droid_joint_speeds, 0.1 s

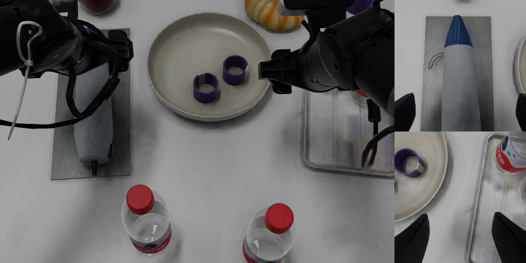R joints 28 107 -79 -11 40 22, 420 -121 127, 43 10 -90, 21 -98 0, 56. L joints -27 102 -69 27 40 -55, 403 188 121, 46 9 -88, 23 -97 2, 87. Camera 30 -34 688, 45 7 -89, 16 -99 0

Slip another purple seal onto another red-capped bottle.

[0.49, 0.68, -0.65, -0.69, 0.08, 1.05, 0.45, 0.00, 0.00, -0.01, -0.02, 0.01, 0.02, 0.12]
